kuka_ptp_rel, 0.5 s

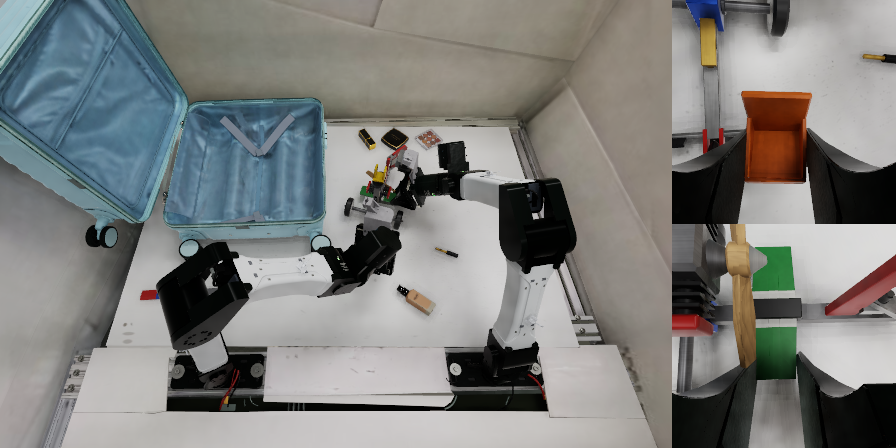R joints 8 120 75 -6 -50 -44, 451 -125 34, 28 82 -51, 94 -33 0, 32. L joints -63 100 59 2 -25 -33, 257 -68 79, 70 -42 -58, -38 -90 19, 44. Camera -115 39 850, 51 0 -86, -1 -100 -1

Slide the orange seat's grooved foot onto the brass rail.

R: GRIP(21.4)
L: PTP_REL {A1 0.02, A2 -0.81, A3 -9.32, A4 20.77, A5 -9.80, A6 14.44}
L: GRIP(0.0)
